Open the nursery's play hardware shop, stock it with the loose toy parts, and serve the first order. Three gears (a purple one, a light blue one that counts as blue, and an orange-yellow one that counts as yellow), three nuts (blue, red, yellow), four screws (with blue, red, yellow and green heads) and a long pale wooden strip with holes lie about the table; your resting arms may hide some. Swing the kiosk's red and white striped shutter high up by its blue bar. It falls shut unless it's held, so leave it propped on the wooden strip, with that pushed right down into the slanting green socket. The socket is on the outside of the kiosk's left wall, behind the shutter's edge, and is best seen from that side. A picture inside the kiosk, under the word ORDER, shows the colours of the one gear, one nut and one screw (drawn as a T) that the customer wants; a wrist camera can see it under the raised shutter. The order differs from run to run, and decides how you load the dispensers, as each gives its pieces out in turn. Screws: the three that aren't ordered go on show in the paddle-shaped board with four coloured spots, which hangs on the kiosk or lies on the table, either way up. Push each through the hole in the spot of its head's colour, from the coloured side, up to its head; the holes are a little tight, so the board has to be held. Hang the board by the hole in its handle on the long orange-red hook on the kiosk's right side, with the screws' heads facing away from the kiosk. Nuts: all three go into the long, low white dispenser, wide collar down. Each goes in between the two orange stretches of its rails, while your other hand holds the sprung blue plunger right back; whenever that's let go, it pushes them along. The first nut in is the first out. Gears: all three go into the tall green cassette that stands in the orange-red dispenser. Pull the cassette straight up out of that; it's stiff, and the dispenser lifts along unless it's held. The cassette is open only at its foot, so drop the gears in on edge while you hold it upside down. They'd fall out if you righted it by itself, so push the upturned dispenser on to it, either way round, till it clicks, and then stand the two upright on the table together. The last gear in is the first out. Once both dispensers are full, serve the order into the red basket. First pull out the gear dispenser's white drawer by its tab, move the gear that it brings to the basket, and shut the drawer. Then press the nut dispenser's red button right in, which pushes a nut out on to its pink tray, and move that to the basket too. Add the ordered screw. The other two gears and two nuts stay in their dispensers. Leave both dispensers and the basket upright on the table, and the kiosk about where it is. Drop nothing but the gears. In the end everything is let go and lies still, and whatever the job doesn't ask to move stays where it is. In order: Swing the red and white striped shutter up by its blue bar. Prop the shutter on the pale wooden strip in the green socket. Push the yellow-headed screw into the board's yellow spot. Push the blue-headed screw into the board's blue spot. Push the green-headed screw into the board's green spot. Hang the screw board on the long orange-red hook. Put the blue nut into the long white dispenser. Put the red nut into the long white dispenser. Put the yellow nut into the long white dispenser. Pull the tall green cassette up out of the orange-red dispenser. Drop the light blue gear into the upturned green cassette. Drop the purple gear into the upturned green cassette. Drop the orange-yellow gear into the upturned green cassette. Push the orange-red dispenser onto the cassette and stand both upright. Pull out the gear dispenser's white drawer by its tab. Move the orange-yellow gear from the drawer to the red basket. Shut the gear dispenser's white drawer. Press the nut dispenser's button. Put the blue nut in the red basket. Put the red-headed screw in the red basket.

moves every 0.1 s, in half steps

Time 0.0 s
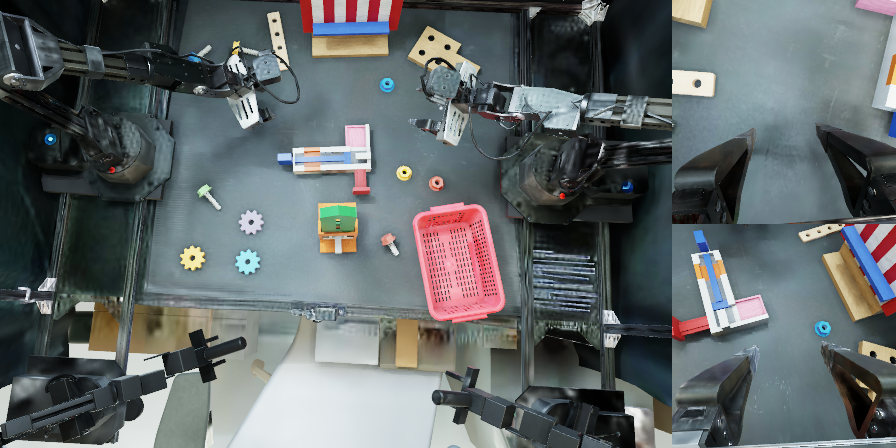C580 R534724354430565529528487595060 L457750365548586517531502405059

R491500514508496501500
R480502527516492501500
R465506557531488502491
R450506581544482505491
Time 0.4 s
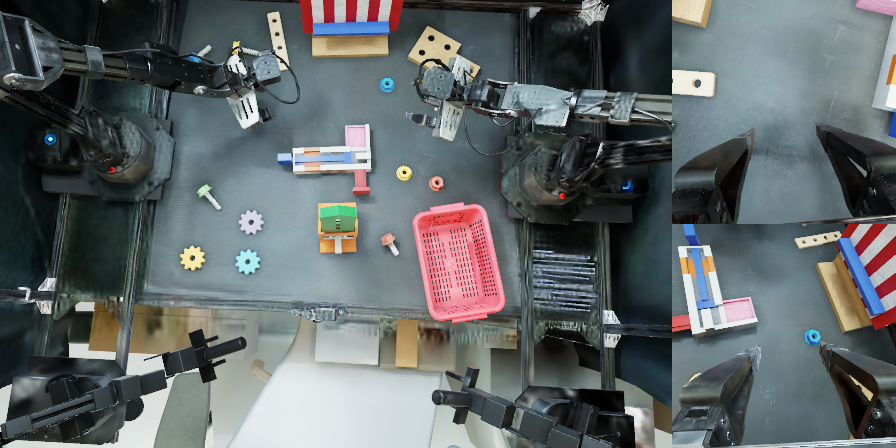C580 R531726360428562533521474594054 L457750365548586517531502405059

R440506605557476508486
R440508615565474507490
R452512618566474506487
R463516616566474506492
